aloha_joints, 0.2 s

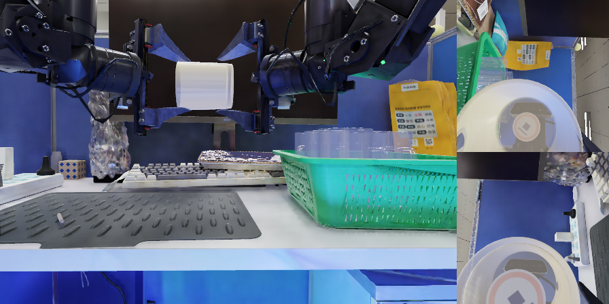R joints 25 108 62 48 -27 90, 450 9 213, 60 80 -2, -2 -1 -100, 88. L joints -18 99 53 45 30 -87, 445 72 209, 67 -74 -3, 3 -1 100, 78. Camera -29 -2 119, 100 0 -4, 0 -100 1
[-0.313, 1.729, 0.920, 0.791, 0.519, -1.523, 0.89, 0.442, 1.878, 1.076, 0.834, -0.465, 1.570, 1.00]

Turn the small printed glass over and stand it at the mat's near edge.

[-0.312, 1.730, 0.918, 0.795, 0.519, -1.520, 0.67, 0.449, 1.893, 1.089, 0.830, -0.449, 1.573, 0.63]
